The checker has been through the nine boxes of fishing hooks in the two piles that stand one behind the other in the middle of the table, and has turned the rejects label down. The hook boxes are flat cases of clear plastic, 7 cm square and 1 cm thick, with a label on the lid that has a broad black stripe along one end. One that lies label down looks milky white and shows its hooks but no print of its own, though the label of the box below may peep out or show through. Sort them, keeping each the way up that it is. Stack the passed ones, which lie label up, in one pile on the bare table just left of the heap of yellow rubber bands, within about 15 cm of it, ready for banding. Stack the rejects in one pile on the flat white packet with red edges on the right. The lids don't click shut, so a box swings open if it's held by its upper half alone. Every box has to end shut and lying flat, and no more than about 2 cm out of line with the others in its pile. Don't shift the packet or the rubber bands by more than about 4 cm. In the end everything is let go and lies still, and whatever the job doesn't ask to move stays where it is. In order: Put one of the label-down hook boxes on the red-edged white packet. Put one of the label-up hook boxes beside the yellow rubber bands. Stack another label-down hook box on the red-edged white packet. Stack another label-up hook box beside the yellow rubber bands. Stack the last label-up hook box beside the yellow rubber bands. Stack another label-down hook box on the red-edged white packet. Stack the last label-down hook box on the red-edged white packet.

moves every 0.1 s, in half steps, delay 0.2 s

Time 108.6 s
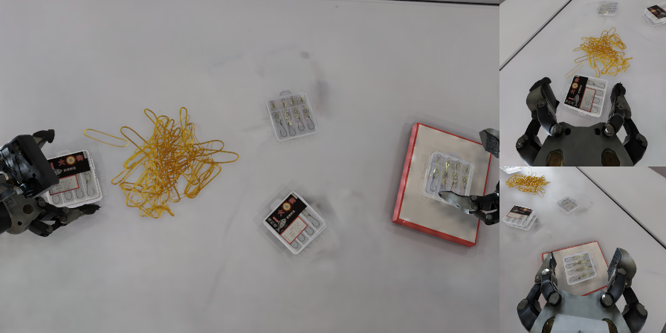C573 R604699311429542557557485581101e681618228 L472708306570542558557516420102e428625214

L556468485500522500500
L558476487500520500500
L558484491502520500500
L568492486500524500500
L576494487500526498500
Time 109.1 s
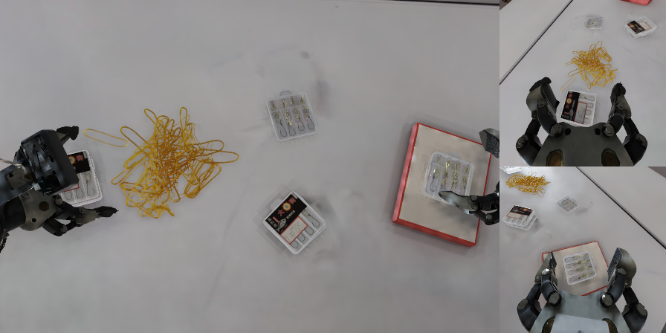C573 R604699311429542557557485581101e681618228 L484702303578543546543516411102e427623215

L549494494502516498500
L549496494502516498500
L562500487500522500500
L576496487500526498500
L549496494500516498500
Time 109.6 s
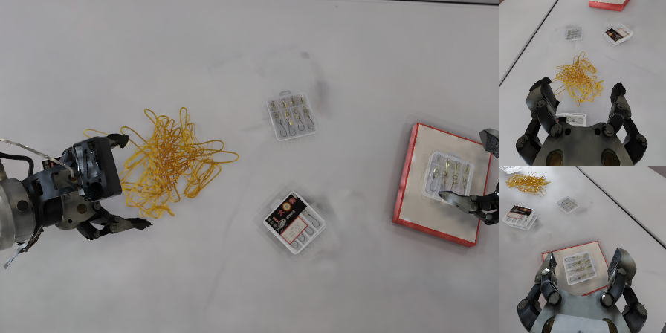C573 R604699311429542557557485581101e681618228 L497702300585542532528516405102e430627218

L549496494500516498500
L562502487500522500500
L576500487502526498500
L547500494502516498500
L545500493500516500500
